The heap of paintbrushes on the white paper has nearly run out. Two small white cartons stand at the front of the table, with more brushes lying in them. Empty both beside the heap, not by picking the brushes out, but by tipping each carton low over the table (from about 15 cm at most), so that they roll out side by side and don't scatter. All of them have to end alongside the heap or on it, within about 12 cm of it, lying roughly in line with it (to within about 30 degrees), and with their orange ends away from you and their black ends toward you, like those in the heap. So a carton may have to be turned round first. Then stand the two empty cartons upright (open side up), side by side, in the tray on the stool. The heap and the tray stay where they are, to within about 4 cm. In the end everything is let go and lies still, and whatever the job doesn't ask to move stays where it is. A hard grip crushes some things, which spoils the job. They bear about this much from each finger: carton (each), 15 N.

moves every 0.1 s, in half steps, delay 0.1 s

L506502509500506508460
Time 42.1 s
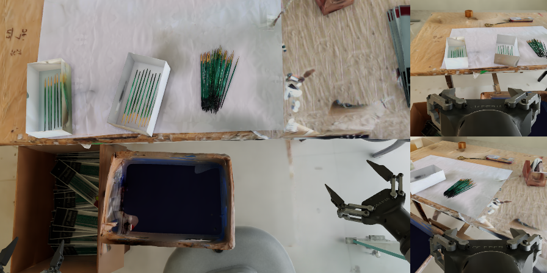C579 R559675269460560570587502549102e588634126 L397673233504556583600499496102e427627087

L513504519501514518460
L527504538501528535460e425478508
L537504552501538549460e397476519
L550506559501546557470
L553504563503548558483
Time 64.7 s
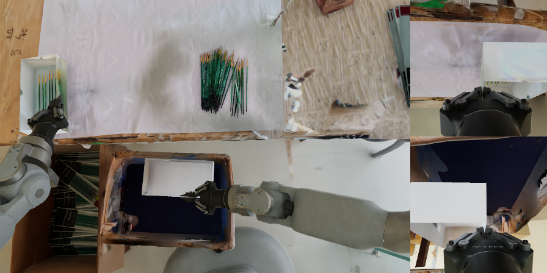C579 R462741254419558503496499400002e595645232 L385699320490557582401500488002e361607188

R495496503
R496498501
R496498501
hold
hold
hold
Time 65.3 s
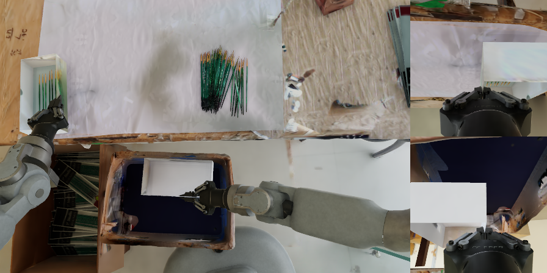C579 R462740254418558503496500400002e594645233 L385699320490557582401500488002e362607189

R500506500 L520496502
R500514500 L538492503498500500500
R500530498500498500500 L586488508498504498500
R501542494 L616484512498506498500
R505556493498496500500e472514509 L642482511500508490500
R505566493e466516510 L646478512501506482500e525536531
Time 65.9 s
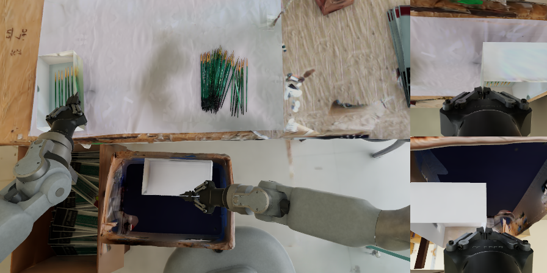C579 R461747254417556502497499400002e590648233 L405696322493558581401502490002e364610194

R506568499 L644468512503506466500e520538514
R504564501 L645464508504506450500
R504554499 L637456510505506440500
R505546497 L640456511505506434500
R504530499 L638458512503506429500
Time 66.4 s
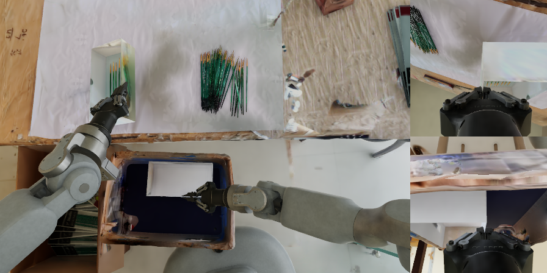C579 R461761254418557502497499400002e583652234 L440686325522552583411546495002e370619197

R503518496e486500510 L640464513503506429500e533566500
R501508496e491494515 L634476514501504429500e547582501
L634486514500504425500
L619498515500502427500
L607512517500500427500
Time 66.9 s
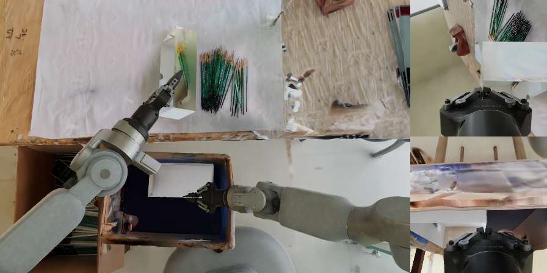C579 R462763254418557501498499400002e581652235 L474678328551527582453588500002e379633198

L561522512499500431500
L521530508496500434500
L465524514495496440500e548554473
L449516509493496442500e542546471
L437510510492496446500
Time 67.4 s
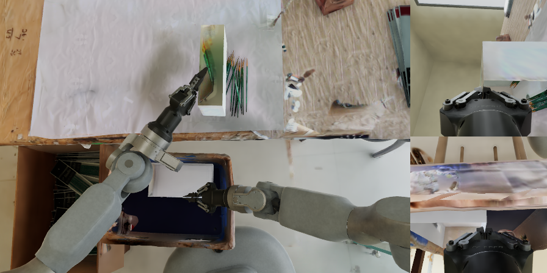C579 R462763254418557501498499400002e581652235 L484679330558493581513599499002e395650196

Re496494511 L445508510491496449500
Re496494511 L453508509490496455500
L460510509489496461500
L466508506490496466500
L471508505492496466500
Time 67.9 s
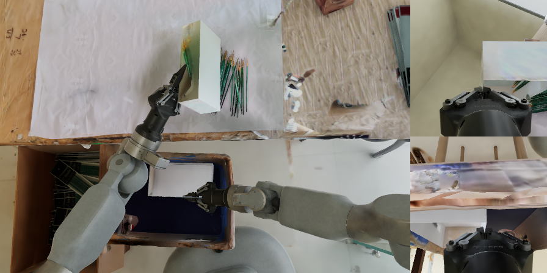C579 R461763254418557501498499400002e580652236 L471679333548476584554583492002e401656193

L473510503494496468500
L473514503494496470500
L479512502494496478500
L487510502496498487500
L496504499499500494500
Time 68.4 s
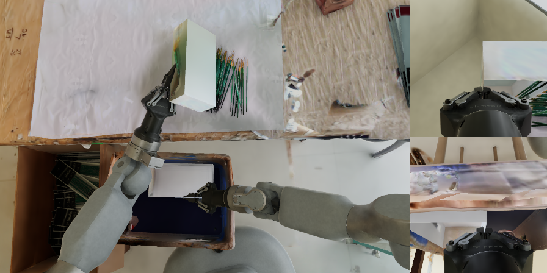C579 R462763253418557501498499400002e580652236 L466681333540470587572569490002e405659192

L498504500
hold
hold
hold
hold
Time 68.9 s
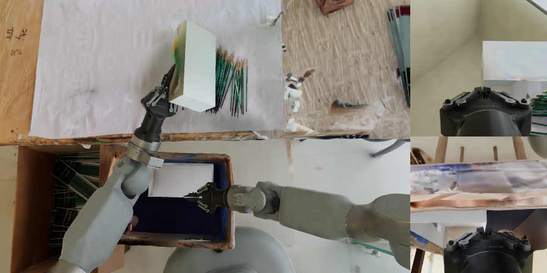C579 R462763254418557501498499400002e580652236 L466681333540470587572569490002e406659192

hold
hold
hold
hold
hold
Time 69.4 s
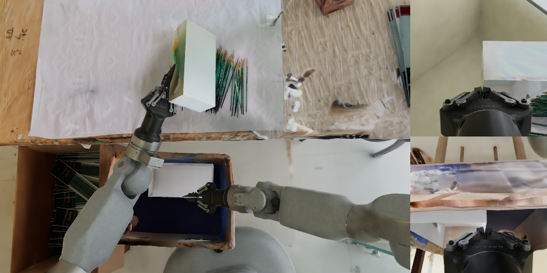C579 R462763254418557501498499400002e580652236 L466681333540470587572569490002e406659192

hold
hold
hold
hold
hold
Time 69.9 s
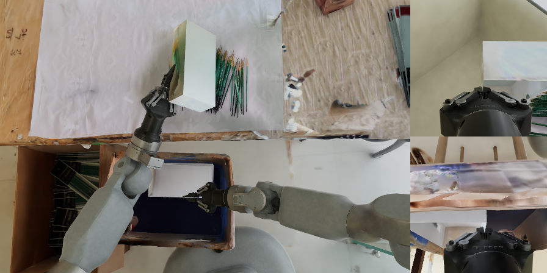C579 R462763254418557501498499400002e580652236 L466681333540470587572569490002e406659192

hold
R500500500500500500512 L499496484500502510500
R502502500500500500512 L501492465500504520500
R502494500500500500509 L504482436505516540500
R504486499 L515474413508528553500
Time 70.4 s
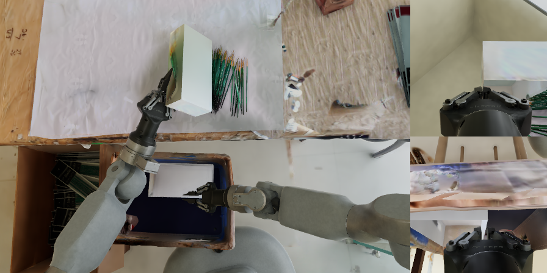C579 R461763254418557501498499400012e581651236 L465681329545475586564576489002e399656189

R508468500 L508470406513540558500
R513458498 L517468403515548558500
R518444501 L512474405520550557500
R522436500 L513482401522552555500
R539438508 L512490396527552552500
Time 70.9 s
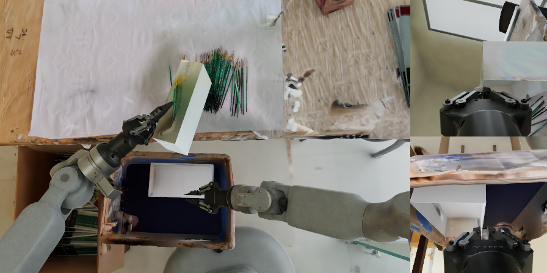C579 R465754254418557501498499400013e588646237 L467677305580498559512598487002e376638182

R553442512 L508492396531550551500
R575454521 L505500389534550547500
R585460527 L504502385538550544500
R594466530 L500510382543550539500
R596468531 L497514379546550537500e468436486
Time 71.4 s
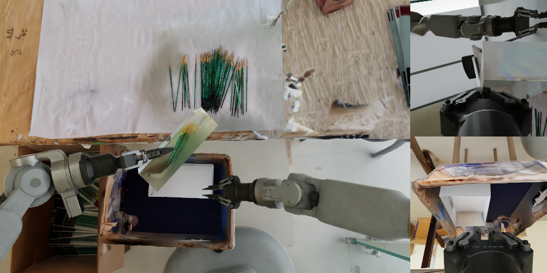C579 R481742258418557501498499400013e602635237 L467678277594526522469592523002e365623179

R598470531 L493520378548548534500e470436478
R596470531 L490522374551548530500
R583472526 L488532371553548522500
R571476524 L485534375555550519500
R548482515 L482550382556548515500
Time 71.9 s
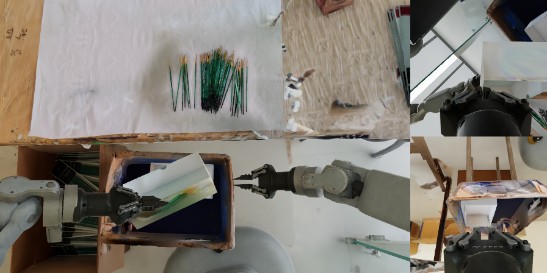C579 R503735265418557501498499400013e614623233 L463685247588547500468559574002e359611172

R534490513 L481556388555544511500
R517496505e509498487 L484584415544536506500
R507498503e506502489 L488604445538532503500
L490630476528522501500
R505502497 L487644491518514501500e530580524
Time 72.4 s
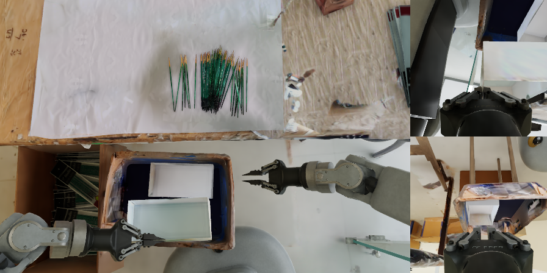C579 R509733267418557502498499400013e617621230 L459705227583555493496518598002e359611167

R505502497 L490644498510508502500e535586527
R503502496 L489636502
L489602504
L488574498
L491534502
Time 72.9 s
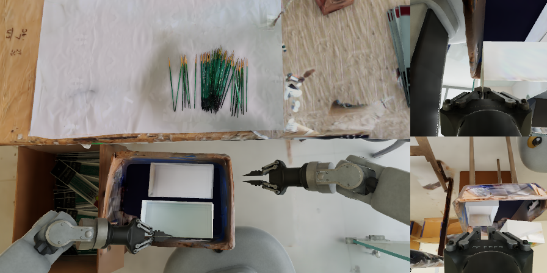C579 R509733267418557501498499400013e617621230 L458735226583556492502512599002e367628173

L496514499
hold
hold
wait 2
L498510498502502500500
L498520500
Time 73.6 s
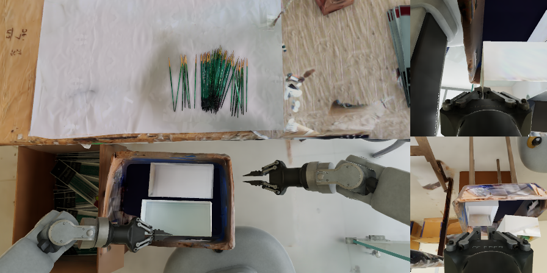C579 R509733267418557501498499400013e617621230 L458738226582556492501511599002e368630175

L496542501502502502500
L493558503
L494570501
L492578500
L492572500e533532531
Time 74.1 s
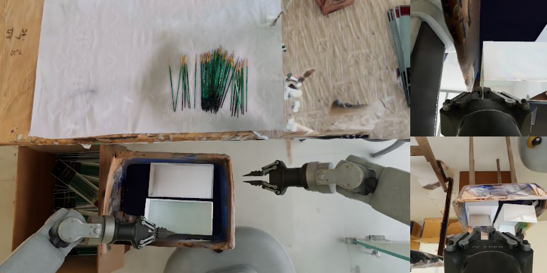C579 R509733267418557501498499400013e617621230 L458750226582557492503510599002e373637178

L490562500e531526530
L489540502
L493524505
L495510503
L500504500
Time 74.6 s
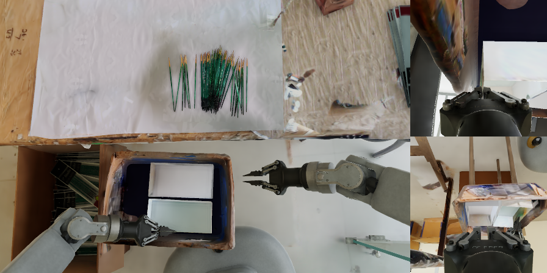C579 R509733267418557501498499400013e617621230 L457761226581557492503510599002e380643183

hold
hold
hold
L500500500502500500512
L500500500502500500512
L498488500500502500510
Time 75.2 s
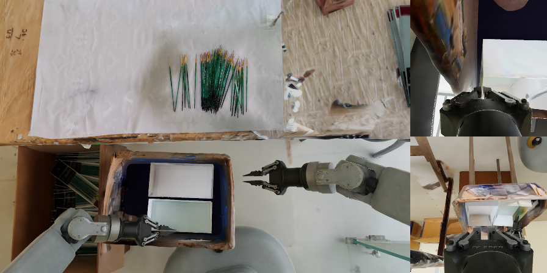C579 R509733267418557501498499400013e617621230 L457761227581558492502510600008e379642183

L496478501
L489454504
L487436504
L482412507
L482398509e447428480
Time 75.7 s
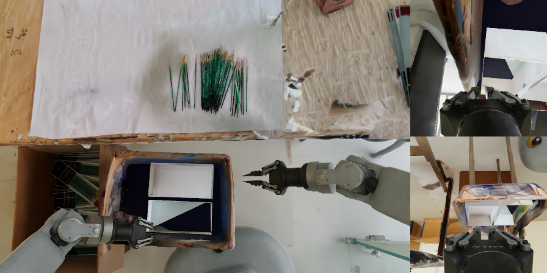C579 R509733267418557501498499400013e617621230 L453752226581558491503511599014e373636180

L480396510e452428476
L481402502
L488426500
L491446506
L499472504
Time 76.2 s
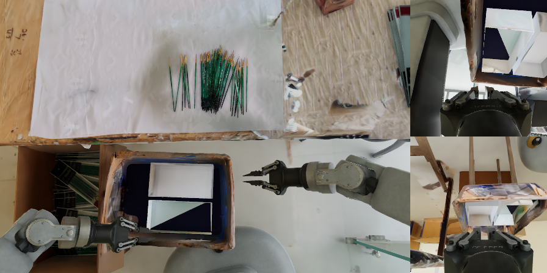C579 R509733267418557501498499400013e617621230 L448731226581558492503510599014e364622174

L499488506
L501496504
L499498504
L499498506
L499498504
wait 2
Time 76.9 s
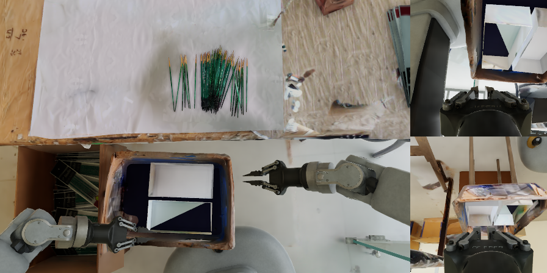C579 R509733267418557501498499400013e617621230 L448729227581558492503510599014e363620174

hold
hold
hold
hold
hold
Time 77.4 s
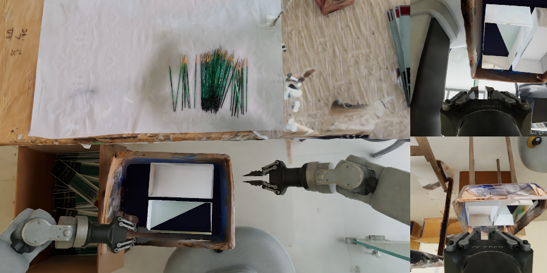C579 R509733267418557501498499400013e617621230 L448729227581558492503510599014e363620173

hold
hold
hold
hold
hold
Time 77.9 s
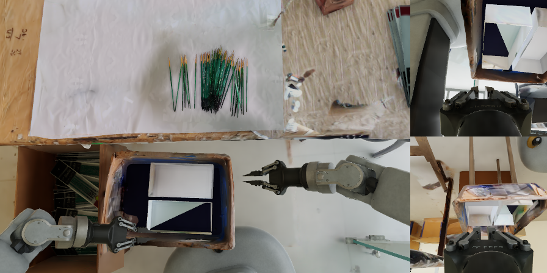C579 R509733267418557501498499400013e617621230 L448729227581558492503510599014e363620173

hold
hold
hold
hold
hold
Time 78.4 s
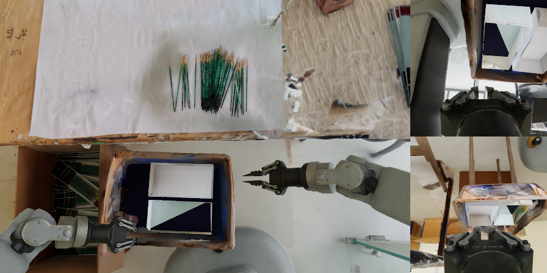C579 R509733267418557501498499400013e617621230 L448729227581558492503510599014e363620173

done
